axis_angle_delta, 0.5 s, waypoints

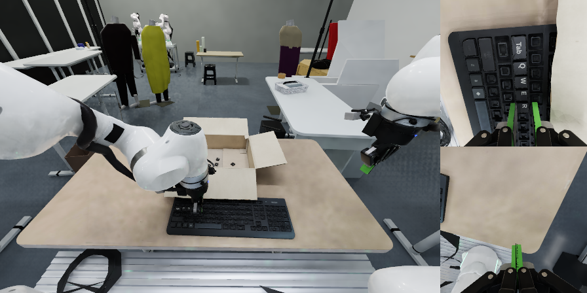R 314 -474 214, 0 0 -100, 34 -94 0, 0. L 293 44 37, 7 0 -100, 100 -2 7, 22. Camera -53 -23 574, 79 -1 -61, 0 -100 2

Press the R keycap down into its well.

right position: 0.0 0.0 0.0; rotation: 0.87 -0.19 0.45 0.1; gripper: 0.0
left position: -0.1 -0.1 -0.6; rotation: 0.07 1.00 -0.03 0.4; gripper: 0.0
